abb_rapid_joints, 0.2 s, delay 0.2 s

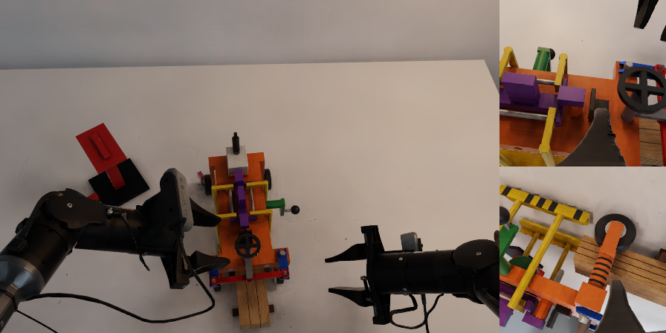R joints 5 82 -35 70 50 31, 255 -121 104, 23 71 -67, -93 -6 -37, 40. L joints -15 84 -57 -61 59 98, 280 67 193, 12 -79 -60, -98 -18 4, 61. Camera 15 26 813, 54 -2 -84, -3 -100 0
T_ROB_R: MoveAbsJ [5.2,81.6,-34.6,69.9,50.1,31.2], vmax, fine, tool0;
T_ROB_R: g_MoveTo 39.5;
T_ROB_L: MoveAbsJ [-14.6,84.1,-56.9,-60.8,59.5,97.6], vmax, fine, tool0;
T_ROB_L: g_MoveTo 61.4;

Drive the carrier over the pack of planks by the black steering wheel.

T_ROB_R: g_MoveTo 39.6;
T_ROB_L: MoveAbsJ [-17.9,88.2,-63.6,-55.2,61.9,98.0], vmax, fine, tool0;
T_ROB_L: g_MoveTo 61.9;
